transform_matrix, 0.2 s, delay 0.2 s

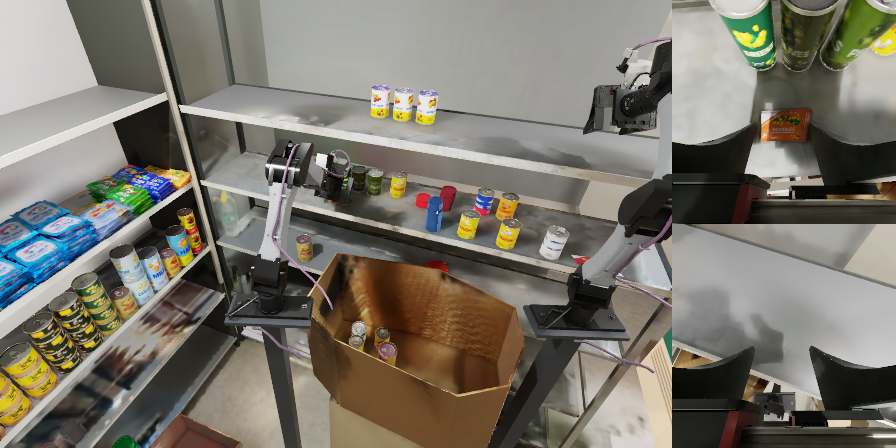R 275 -447 416, 84 -1 -55, -1 -100 0, 87. L 540 247 19, 74 -35 -57, -43 -90 0, 86. Camera -650 189 779, 80 4 -60, 5 -100 0
right matrix: 0.546 -0.006 0.838 0.275 -0.001 -1.000 -0.007 -0.447 0.838 0.003 -0.546 0.416; gripper: 0.087
left matrix: 0.516 -0.427 0.742 0.540 -0.243 -0.904 -0.352 0.247 0.821 0.001 -0.570 0.019; gripper: 0.086

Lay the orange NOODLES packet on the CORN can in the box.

right matrix: 0.545 -0.006 0.839 0.275 -0.001 -1.000 -0.007 -0.446 0.839 0.003 -0.545 0.416
left matrix: 0.551 -0.428 0.716 0.530 -0.249 -0.903 -0.349 0.248 0.797 0.014 -0.604 0.002; gripper: 0.071
